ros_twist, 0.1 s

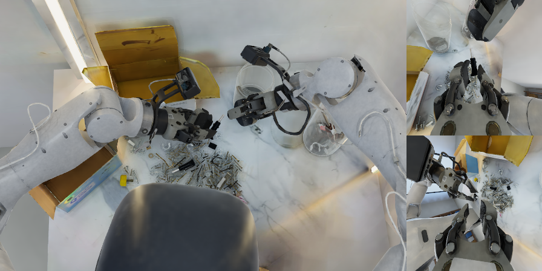R 470 -44 240, -21 79 -58, 41 -46 -78, 25. L 440 7 201, 17 -85 -49, -78 -42 46, 16. Camera 89 -36 1273, 30 5 -95, 16 -99 0

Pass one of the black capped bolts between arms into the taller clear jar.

right_twist: {linear: {x: 0.000, y: 0.000, z: 0.000}, angular: {x: 0.00, y: 0.00, z: 0.00}}
right_gripper: {position: 0.024}
left_twist: {linear: {x: 0.000, y: 0.000, z: 0.000}, angular: {x: 0.00, y: 0.00, z: 0.00}}
left_gripper: {position: 0.000}
